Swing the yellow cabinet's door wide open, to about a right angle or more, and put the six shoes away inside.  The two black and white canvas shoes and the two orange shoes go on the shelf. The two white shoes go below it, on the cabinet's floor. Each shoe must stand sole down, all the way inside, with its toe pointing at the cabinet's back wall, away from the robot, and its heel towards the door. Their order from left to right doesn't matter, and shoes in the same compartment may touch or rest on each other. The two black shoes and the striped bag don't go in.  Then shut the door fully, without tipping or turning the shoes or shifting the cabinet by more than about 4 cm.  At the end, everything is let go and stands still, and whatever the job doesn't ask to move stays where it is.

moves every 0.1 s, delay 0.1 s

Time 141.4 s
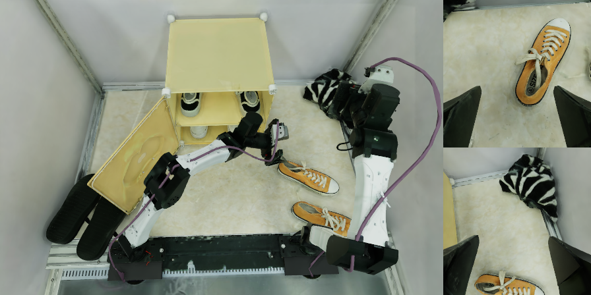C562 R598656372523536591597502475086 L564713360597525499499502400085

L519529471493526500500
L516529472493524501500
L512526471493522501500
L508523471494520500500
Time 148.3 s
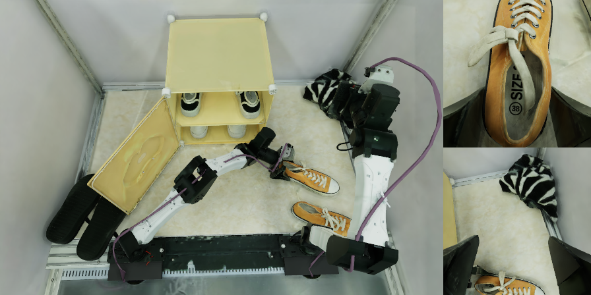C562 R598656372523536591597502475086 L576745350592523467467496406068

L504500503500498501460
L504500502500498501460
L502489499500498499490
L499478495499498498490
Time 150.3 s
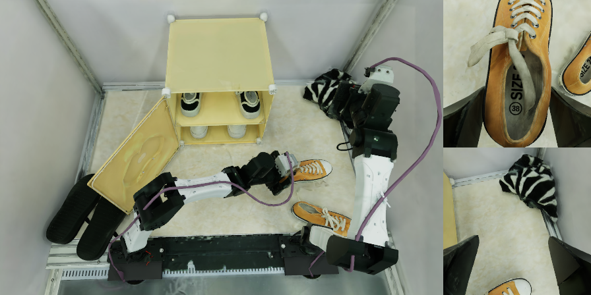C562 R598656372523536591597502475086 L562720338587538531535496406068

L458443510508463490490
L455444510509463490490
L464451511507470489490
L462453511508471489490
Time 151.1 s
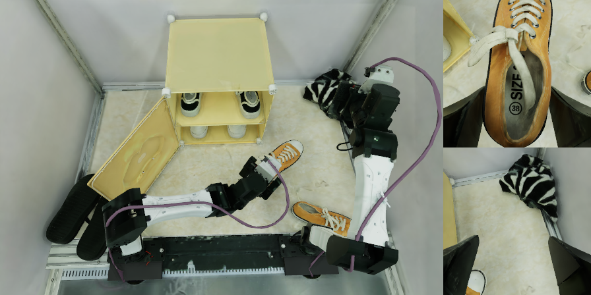C562 R598656372523536591597502475086 L539707336561533572575507434068

L456462505508473488490
L451464504509472488490
L449465503509471488490
L450468503509472489490
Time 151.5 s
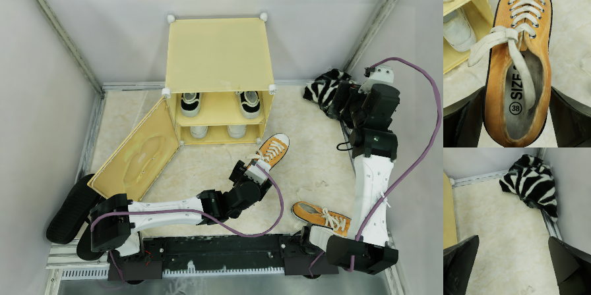C562 R598656372523536591597502475086 L531702335551528582584507446068

L452470503508473489490
L456472503508475489490
L459477503508477490490
L463480503507480491490
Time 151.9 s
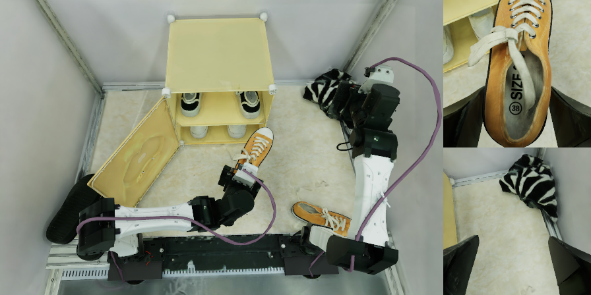C562 R598656372523536591597502475086 L520697334537522590592506461068

L467482503507482491490
L472483503506484492490
L474483503506485492490
L476483502506486492490
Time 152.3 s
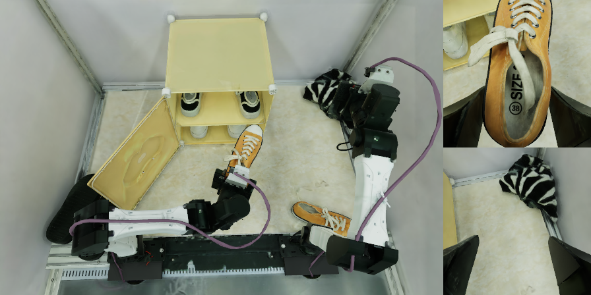C562 R598656372523536591597502475086 L513696333528517594595505470068

L475484502505486493490
L475484502505486493490
L476484502505487493490
L479485503505488494490
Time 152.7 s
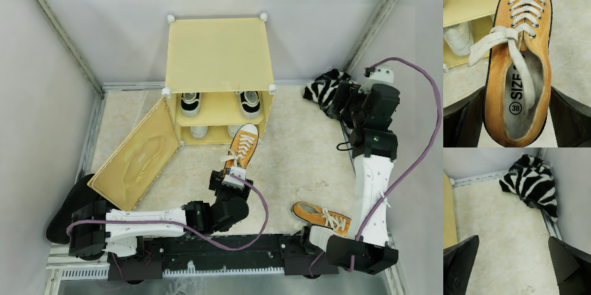C562 R598656372523536591597502475086 L511695332525516596597504474068

L481486503505489495490
L483488503505490495490
L484488503505490495490
L485488503505491495490
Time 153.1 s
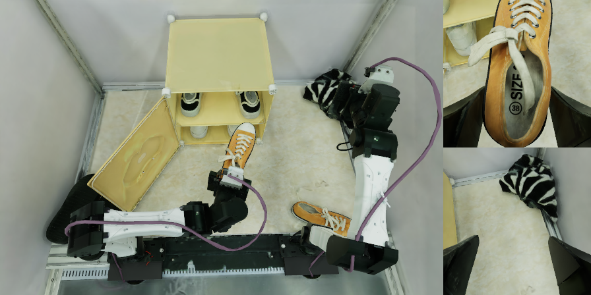C562 R598656372523536591597502475086 L509694332523515596597503477068

L485487503505491495490
L486486503505491495490
L486486503505491494490
L486485503505491494490
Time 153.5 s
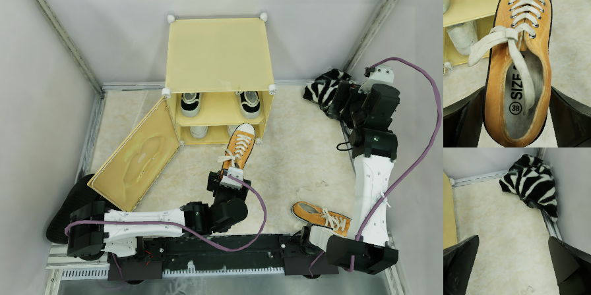C562 R598656372523536591597502475086 L509695332522515596597504477068

L486485503505491494490
L486485503505491494490
L486485503505491494490
L486485503505491494490
L487486504504491495490
L490489504503492496490
L492493503502494498490
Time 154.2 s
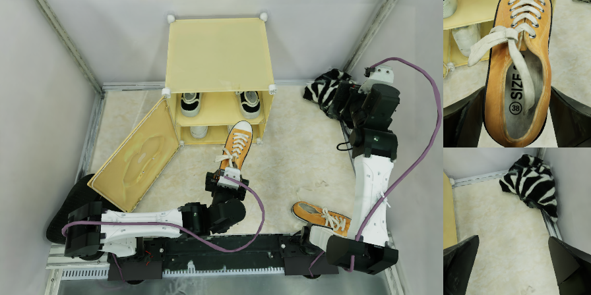C562 R598656372523536591597502475086 L507692332520512597598501480068

L495496503502496499490
L496497502501496499490
L496497502501496499490
L496497502501497500490
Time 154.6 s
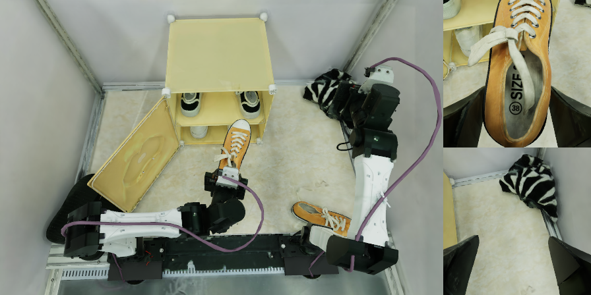C562 R598656372523536591597502475086 L507692333518511598598499482068

L496498502501497500490
L496498502501497501490
L496498502501497501490
L496498502501497501490
L496498502501497501490
L496497502501497501490
L496498502501497501490
L497498502
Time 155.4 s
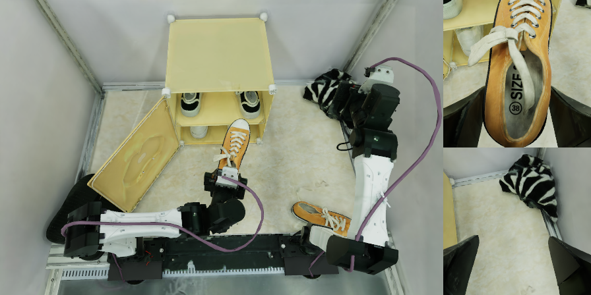C562 R598656372523536591597502475086 L506692333517511598598499483068

L498498501
L498498501
L499498501
L499498501
L499499501
L499498501
L499498501
L499498501
L499498501
L499498501
L499498501
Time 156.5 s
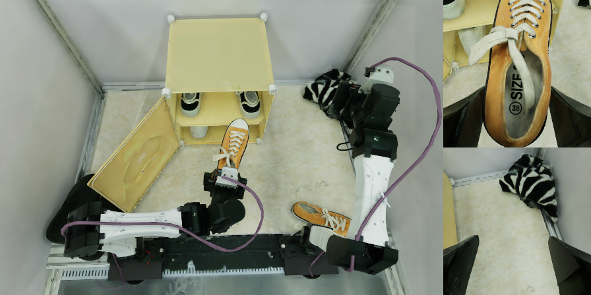C562 R598656372523536591597502475086 L506691333516510598599500484068

L500498501
L501498501
L501497501
L501497501
L505501513499498499490
L509504525498497498490
L514508537497496498490
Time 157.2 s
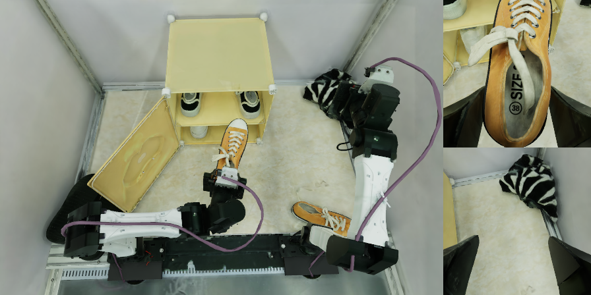C562 R598656372523536591597502475086 L505692333515511598599501485068

L519512545496496498490
L523513546495498498490
L522509532496502497490
L521506532497503496490
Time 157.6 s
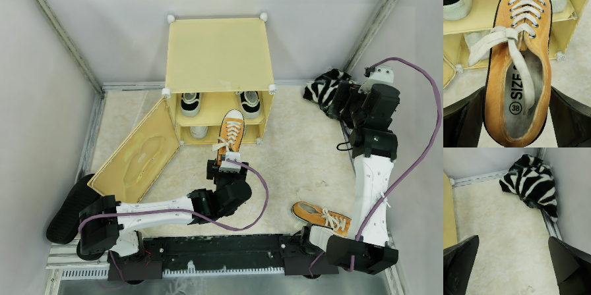C562 R598656372523536591597502475086 L506696346506514599600502494068

L520504535498502496490
L522504544498501496490
L518503537498501497490
L516504537499502498490
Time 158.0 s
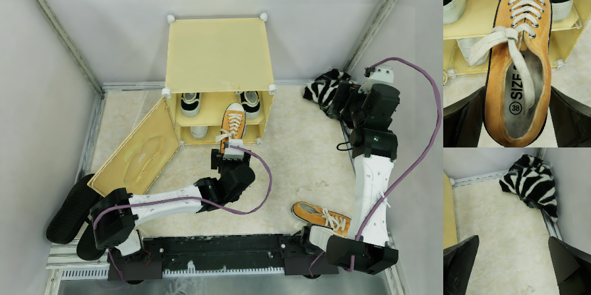C562 R598656372523536591597502475086 L509698356503516599600499497068

L516502537500503498490
L517500546500503497490
L516501552500502497490
L515501554501502498490
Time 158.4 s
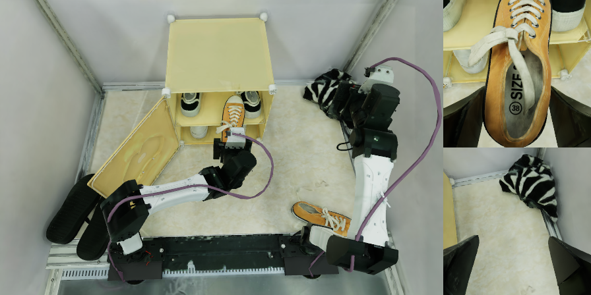C562 R598656372523536591597502475086 L509700367500517598600500500068

L516500552501503498490
L516506542500504498490
L514513534497504498490
L512520522496504498490
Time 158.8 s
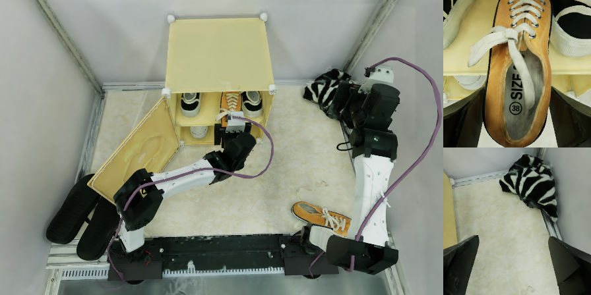C562 R598656372523536591597502475086 L509701381495517598600499505068

L511524514494504499490
L511520508495504498490
L511513506496505498490
L511512505496505498519
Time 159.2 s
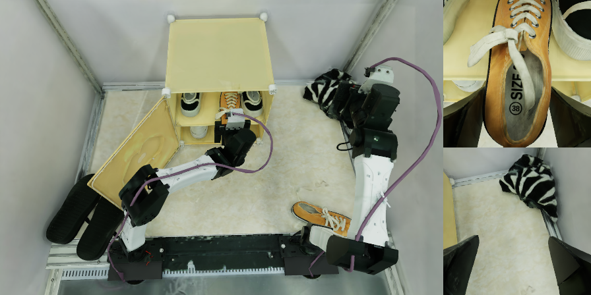C562 R598656372523536591597502475086 L509705384493520598600500507068

L510512505497505499519
L510510493497505499518
L507510480497505501500
L505509466496505502500
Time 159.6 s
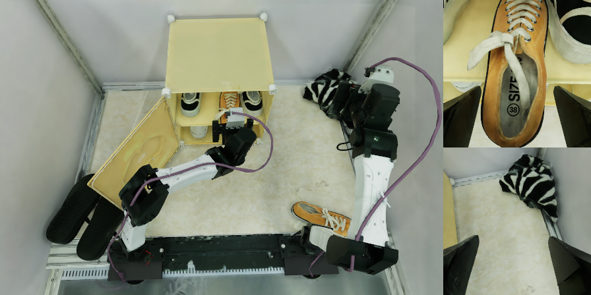C562 R598656372523536591597502475086 L510704385494519598600498507085

L501506454497505503500
L498503451497504503500
L495503457497503503500
L492507465497502504500
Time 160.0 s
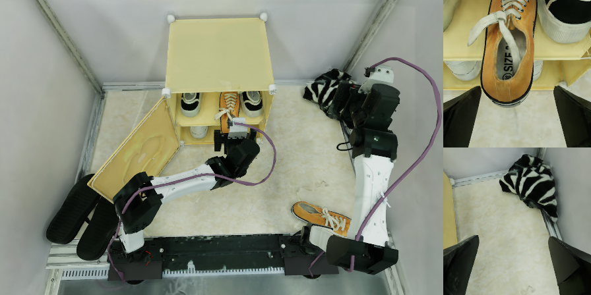C562 R598656372523536591597502475086 L512702374497519598600496504085

L491516478496501505460
L492521487495501506460
L494521493495501506460
L495521495495502507487
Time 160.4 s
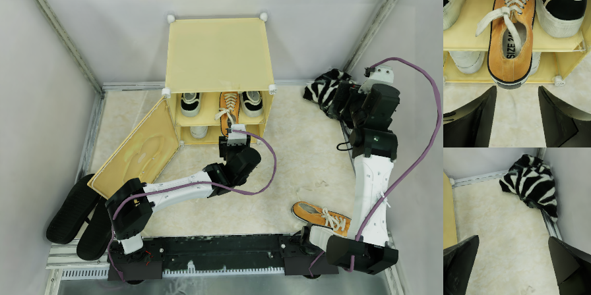C562 R598656372523536591597502475086 L511698367497517598600494504045

L495520504495502507491
L496520513495503506500
L497520523495503506500
L499520531495504506500
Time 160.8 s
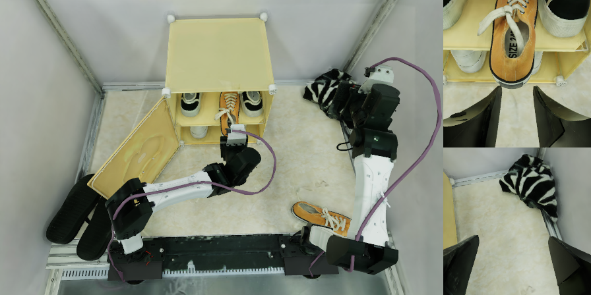C562 R598656372523536591597502475086 L511699367496517598600494505035

L503519536496505506500
L508519537496506506500
L508520537495506506500
L507521540495506505500
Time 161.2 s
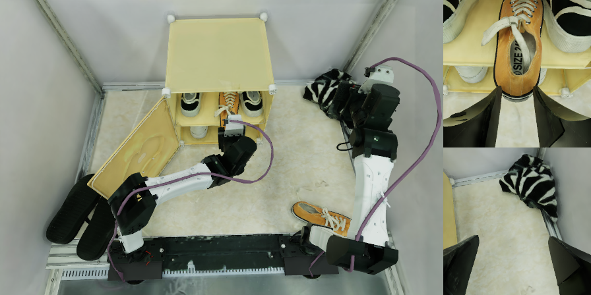C562 R598656372523536591597502475086 L509698376494517598600495507035

L507521540496506505500
L506522540496506505500
L507523539498507505500
L507523540500507505500
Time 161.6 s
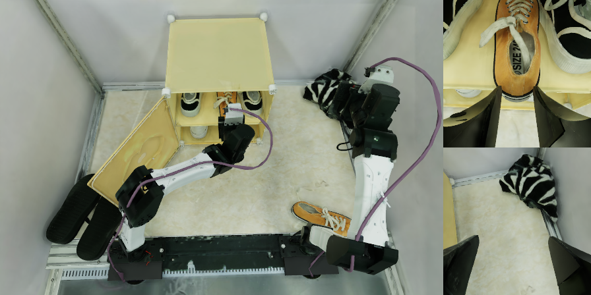C562 R598656372523536591597502475086 L509698385494517598600495508035

L506522537502507505500
L506521535502506505500
L506520526501506505500
L505518518499506505500
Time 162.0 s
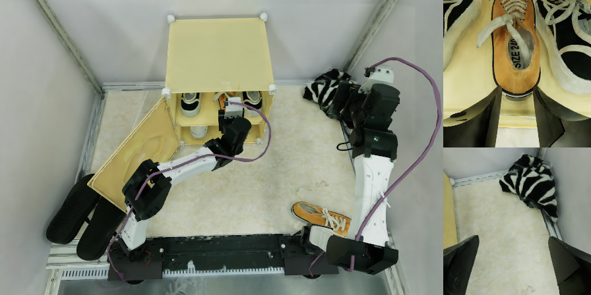C562 R598656372523536591597502475086 L509699395494513599600495507035

L504515499498510505511
L503513484498514504511
L501512469498519504509
L499506457498523504500
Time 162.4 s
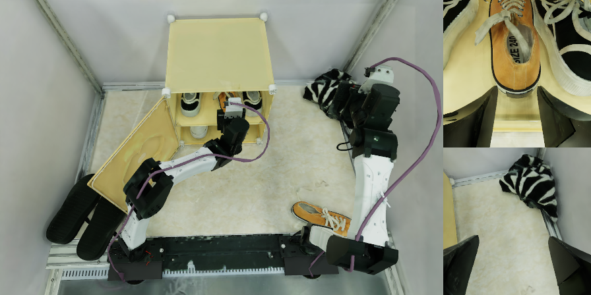C562 R598656372523536591597502475086 L509701396496512599600496504044

L501494456499525501500
L512490453500528500500
L519495451500530501500
L521505459499527503500
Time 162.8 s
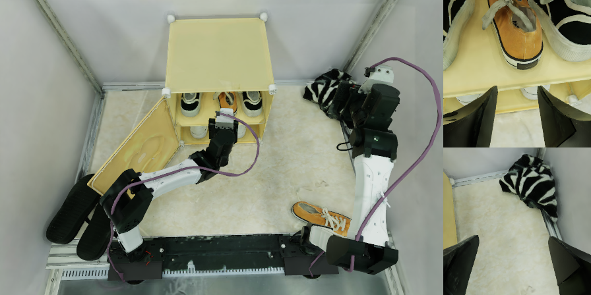C562 R598656372523536591597502475086 L505698383513512598599496488045

L532511464498528504500
L541512470498528504500
L542513473498527504500
L546513470498528504500
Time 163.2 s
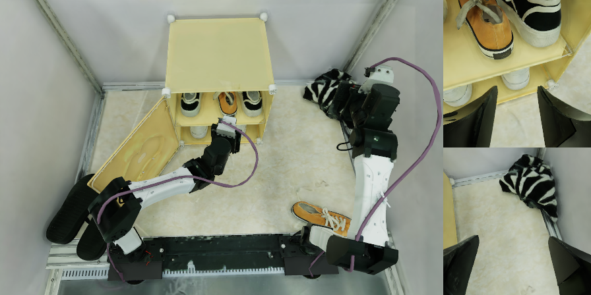C562 R598656372523536591597502475086 L512696374531511594595495469045

L548512469499529504500
L544511473499527504500
L548511471499528505500
L550512471499530505500
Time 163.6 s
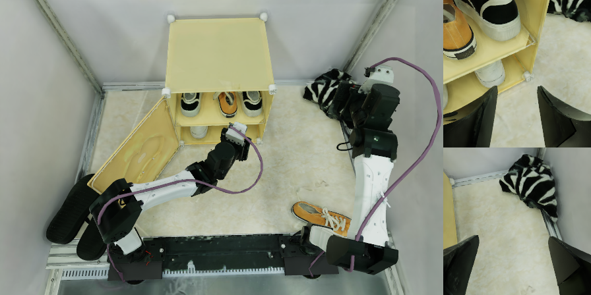C562 R598656372523536591597502475086 L522696367548512587588495452045

L546513473499527505500
L547519470499529507520
L547522467499530508520
L542521471499527507514
